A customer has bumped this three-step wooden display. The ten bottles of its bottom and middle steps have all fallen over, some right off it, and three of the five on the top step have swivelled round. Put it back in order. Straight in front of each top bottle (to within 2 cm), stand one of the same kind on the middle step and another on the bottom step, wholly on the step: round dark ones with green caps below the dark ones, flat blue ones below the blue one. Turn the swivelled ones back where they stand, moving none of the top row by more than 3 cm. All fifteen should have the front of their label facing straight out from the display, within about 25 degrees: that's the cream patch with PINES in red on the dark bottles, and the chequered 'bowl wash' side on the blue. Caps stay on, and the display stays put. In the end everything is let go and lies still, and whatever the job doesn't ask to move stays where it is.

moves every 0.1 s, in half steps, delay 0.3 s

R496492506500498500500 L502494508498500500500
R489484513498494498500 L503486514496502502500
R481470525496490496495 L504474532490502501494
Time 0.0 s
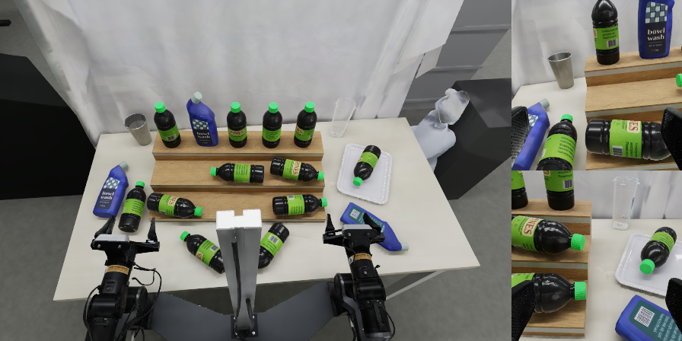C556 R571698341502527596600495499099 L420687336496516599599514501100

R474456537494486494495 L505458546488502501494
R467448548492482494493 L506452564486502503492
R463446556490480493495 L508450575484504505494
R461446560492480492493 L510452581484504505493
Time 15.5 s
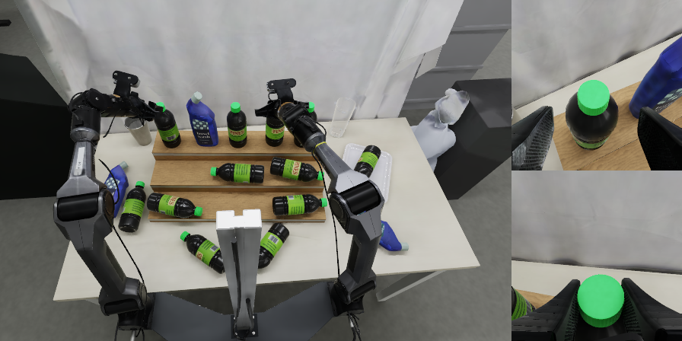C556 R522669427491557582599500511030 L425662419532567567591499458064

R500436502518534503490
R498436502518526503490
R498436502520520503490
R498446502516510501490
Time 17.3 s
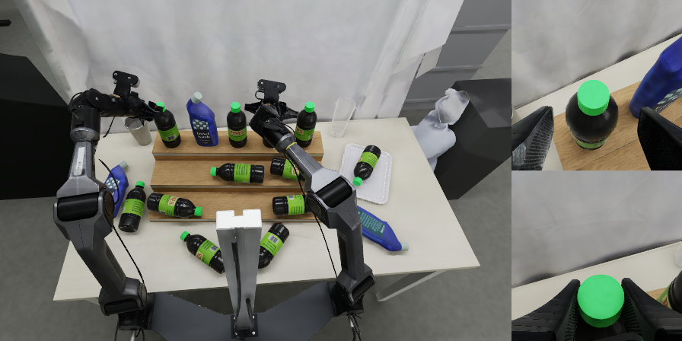C556 R521671427519557580597500477030 L425662419532567567591499458064

R500496502502498496533
R500494502502500496526
R502494502502500496507
R500496502
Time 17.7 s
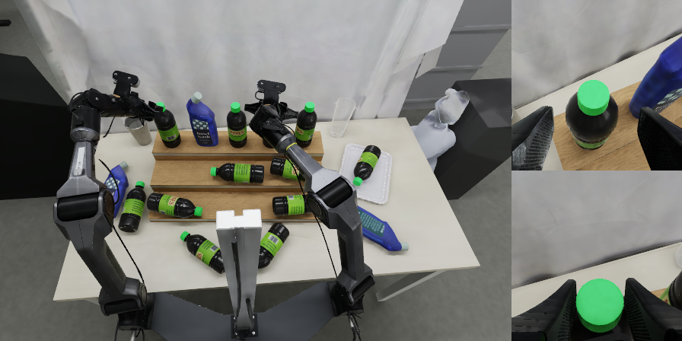C556 R520671428519556580597500477055 L425662419532567567591499458064

hold
hold
hold
hold
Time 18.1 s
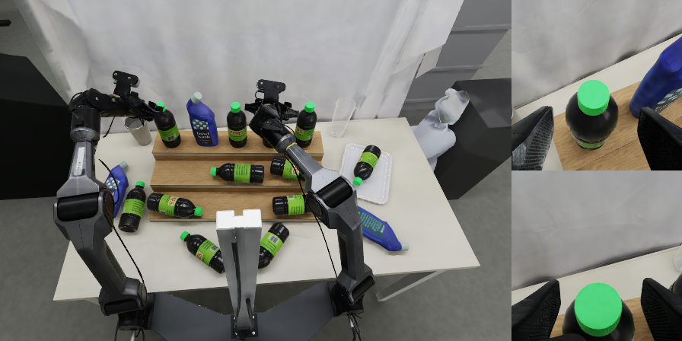C556 R521670428520555581597499477061 L425662419532567567591499458064

hold
hold
hold
hold
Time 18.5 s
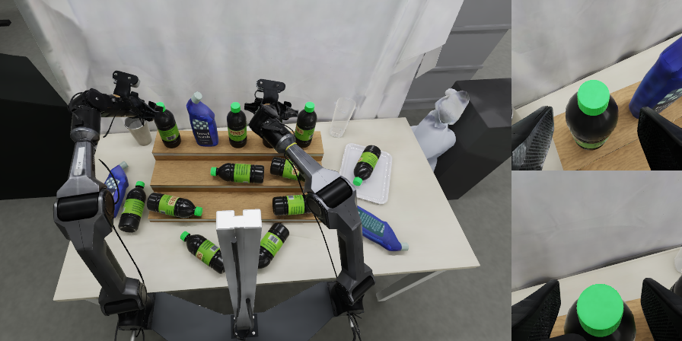C556 R520670428519555581597499478061 L425662419532567567591499458064

hold
hold
hold
R500496492 L500504506
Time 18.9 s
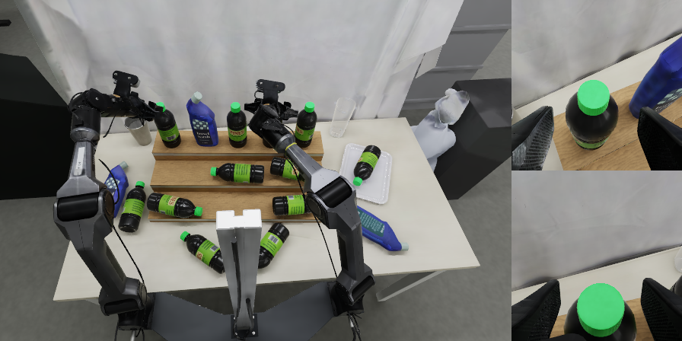C556 R520670428520555581597499477061 L425662419532567567591499458064

R501492484 L501508512
R500484472 L505516524502500500500
R498474460500502500500 L508520532
R505460452502504502500 L512522539
R511452447502504504500 L520524541
R531454452502506504500 L522518535
R546456458502508504500 L518512529
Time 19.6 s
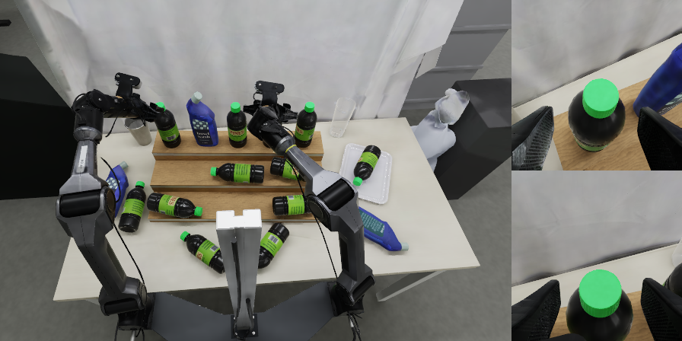C556 R519667423520555581597499477061 L424667422531568566591498459064

R564474471500510502500 L511502519
R577488482500514502500 L505494512
R588506495498516500500 L504490508
R592514503498518498500 L504490506
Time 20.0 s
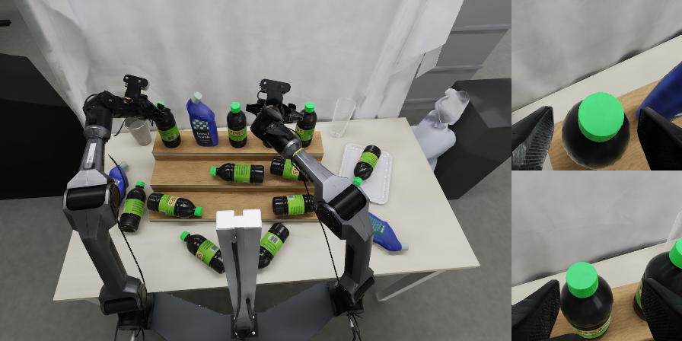C556 R524660416521555581597501475061 L427671426532568566591498458064

R589518513500516496500 L504490506504500502460
R583520517500516496500 L504492506504500502460
R555512513502510498500 L502492506504500502460
R530504508 L500496504502500500475
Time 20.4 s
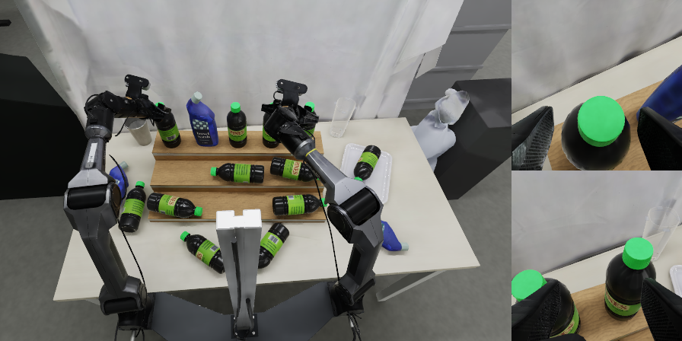C556 R538662415529556577594499465061 L427671427532567567591498458048

R514498503 L498496504502498500476
R506496502 L498496502502498500476
R506496500 L496486504504492500490
R506494500 L494476506506486498490
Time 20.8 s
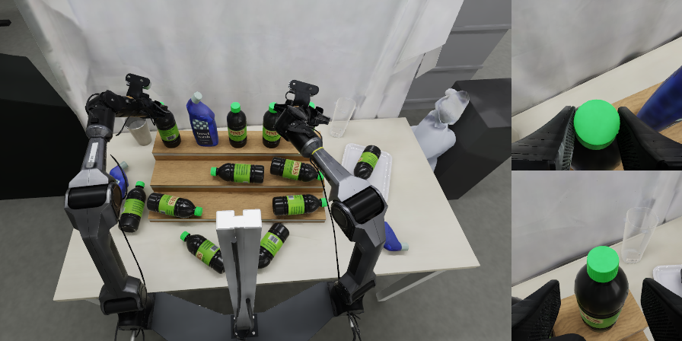C556 R544664417534556576592498460061 L428670427532567567591499458030

R504496500 L490454507512476497490
R504496500 L486434507518468497490
R504500500 L484424505520458497490
L482414503522452497490
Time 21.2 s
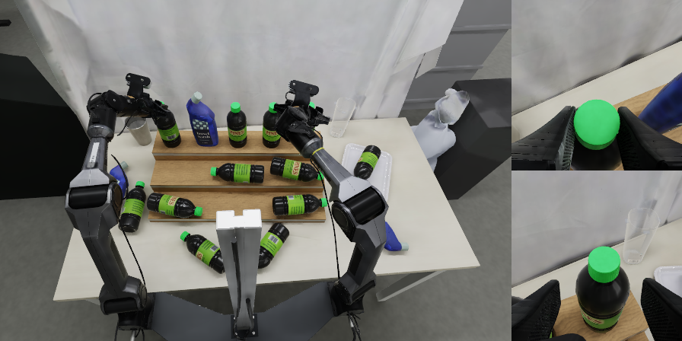C556 R544664417533555576592498461061 L428670428528567568593498463030

L484416499522450495490
L490418497522450493490
L492424498522450493490
L492430498520450495490
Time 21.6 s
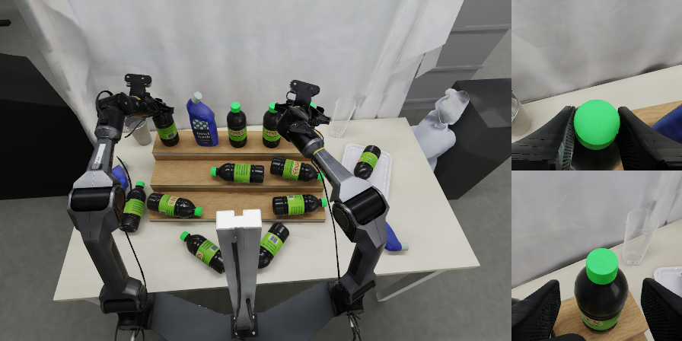C556 R545664417533555576592498461061 L425669429510567573599500486030

L492432498518450495490
L488434495518452497490
L490438495516456497490
L492442498516462497490
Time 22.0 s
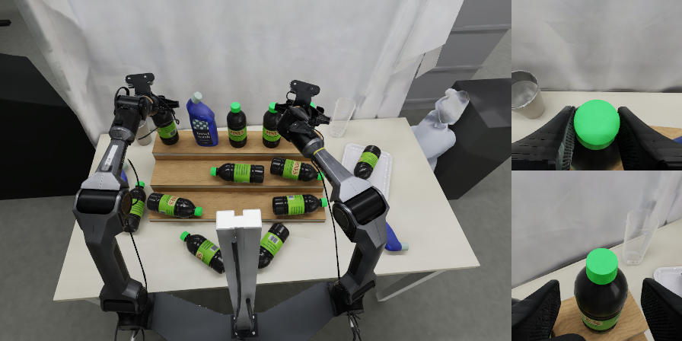C556 R545664417533555576592498461061 L425668428490566574599499515030

L496444498514470499490
L498442498514478499490
L496454498512486501490
L494462498510492501490
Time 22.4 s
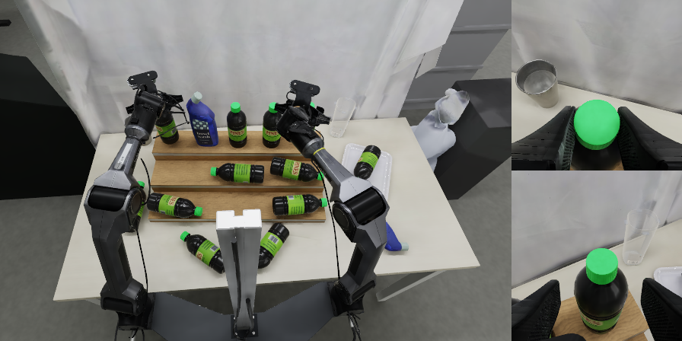C556 R545664417533555576592498461061 L425668429474566571593498536030

L492474498508496500490
L492478496506498502490
L492478496506498502490
L492476496506498502490
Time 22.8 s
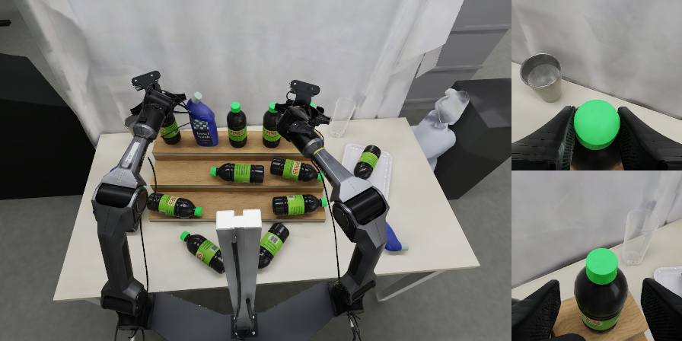C556 R545664417533555576592498461061 L426669429470567568591498541030

L492476496506500502490
L492482496
L492486496504500502490
L492492496502498502490
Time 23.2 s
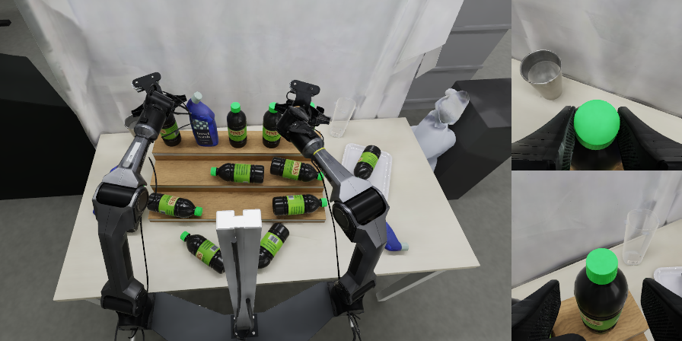C556 R545664417533555576592498461061 L426670429470567568591498542030

L492498496
L492498494500498502490
L492498494
L492498496
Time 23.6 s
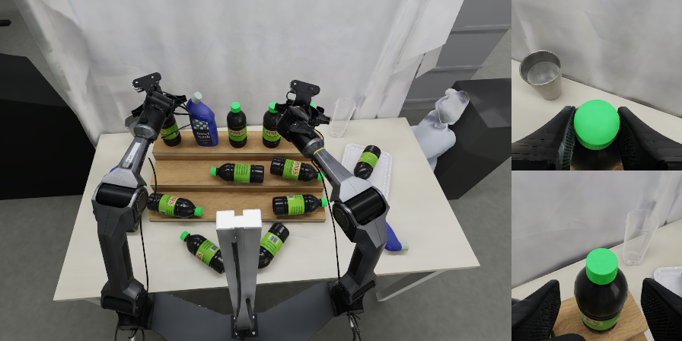C556 R545664417533555576592498461061 L426670429470567568591498542030

L492498494500498502532
L492498494500498502532
L492498496500498502524
L494498496498498500505
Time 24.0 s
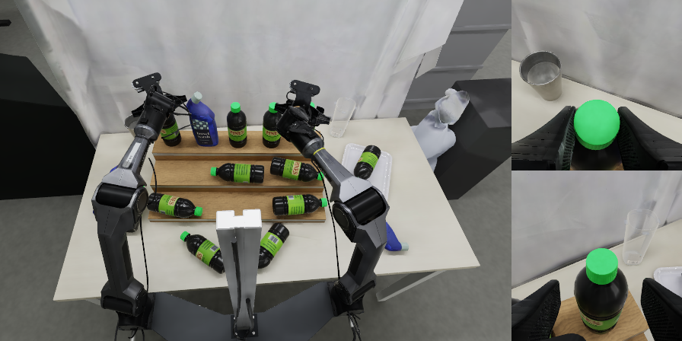C556 R545664417533555576592498461061 L426670429470567568591498542034

L496500496
L498500496
hold
hold
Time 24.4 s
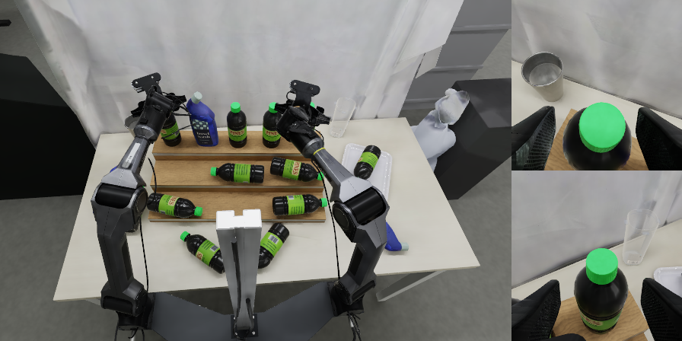C556 R545664417533555576592498461061 L426670428469566568591498542061

hold
hold
hold
hold
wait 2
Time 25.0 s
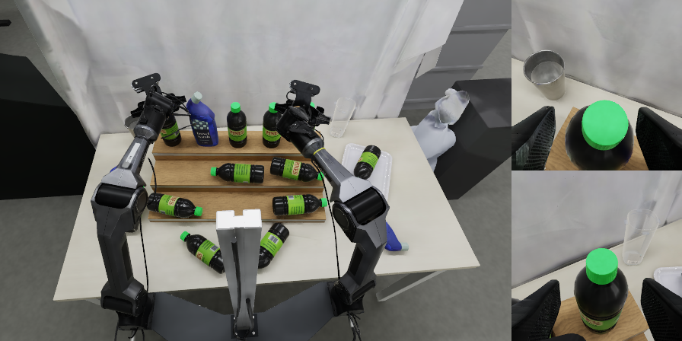C556 R545664417533555576592498461061 L426670428469567568590499543061

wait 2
L504500502500508502500
L510500505502514502500
L514500507502526502500
L513502511502532502500
L509504513502540502500
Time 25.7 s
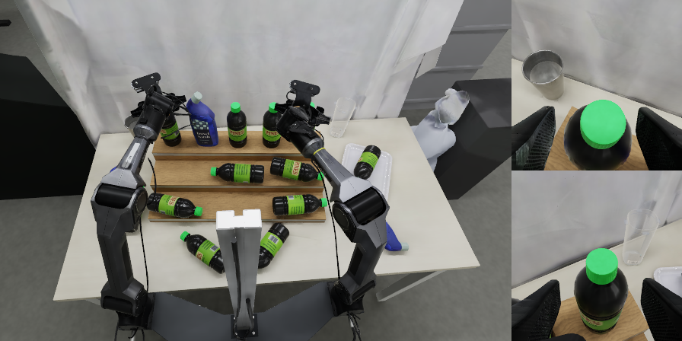C556 R545664417533555576592498461061 L426670428470567568591499541061

L509504513502544502500
L508504508502546502500
L508504504502546502500
L506504502502546502500
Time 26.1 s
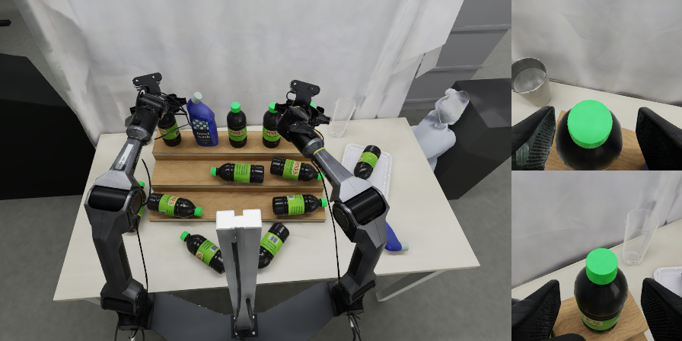C556 R545664417533555576592498461061 L428670429485567573598499521061

L504504502502546502500
L504504502502546502500
L502504500502544502500
L498506500500538502500
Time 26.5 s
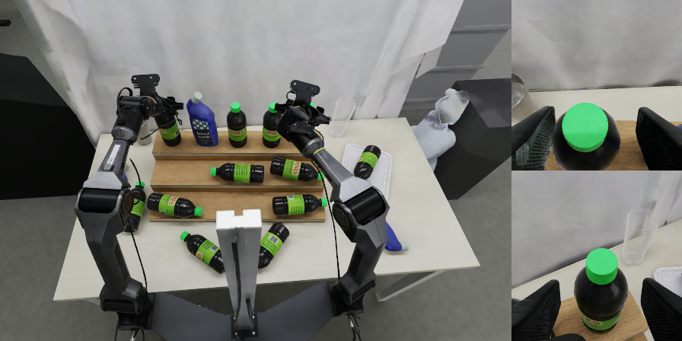C556 R545664417533555576592498461061 L430670429505567574600499495061

L496510502498534502500
L494514504498526500500
L492516506498520500500
L494516506498512500500
